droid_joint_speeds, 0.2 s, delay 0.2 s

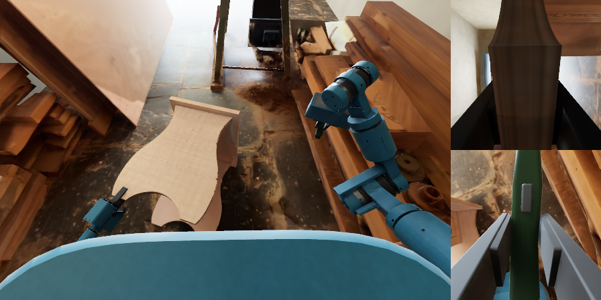R joints 147 -89 54 92 16 -126 -118, 549 -356 744, 36 -17 -92, -44 -90 -1, 21. L joints -62 -67 111 -81 -7 -43 87, 413 421 497, 91 -42 0, 0 0 -100, 23. Torso joints 16. Base. Camera 65 -1 1263, 59 -1 -81, -2 -100 -1

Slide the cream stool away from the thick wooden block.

[0.00, 0.00, 0.00, 0.00, 0.00, 0.00, -0.01, 1.00, -0.03, 0.10, -0.02, 0.09, -0.03, -0.09, -0.09, 0.77, 0.000, 0.000, 0.000, 0.00]
